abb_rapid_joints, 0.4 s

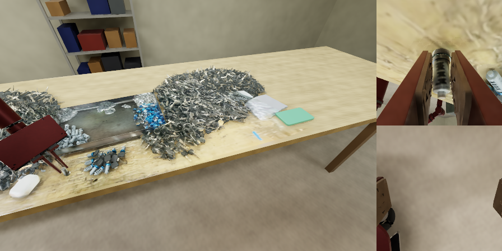R joints 119 -75 -87 -77 18 53 -10, 339 -412 -437, 14 -1 -99, 4 -100 2, 74. L joints -33 80 -73 -43 -54 125 -85, 708 384 30, -22 -42 -88, 90 -44 -1, 11. Base. Camera 431 2 452, 74 0 -67, 0 -100 0
T_ROB_R: MoveAbsJ [118.7,-75.3,-86.9,-76.8,17.8,52.9,-9.9], vmax, fine, tool0;
T_ROB_R: g_MoveTo 73.7;
T_ROB_L: MoveAbsJ [-33.0,80.1,-72.8,-42.6,-53.6,124.7,-85.4], vmax, fine, tool0;
T_ROB_L: g_MoveTo 11.1;
Set_base [0.0,0.0,0.0];

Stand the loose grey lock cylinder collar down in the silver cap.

T_ROB_L: MoveAbsJ [-35.1,79.4,-74.6,-33.7,-55.5,123.0,-81.2], vmax, fine, tool0;
T_ROB_L: g_MoveTo 4.6;
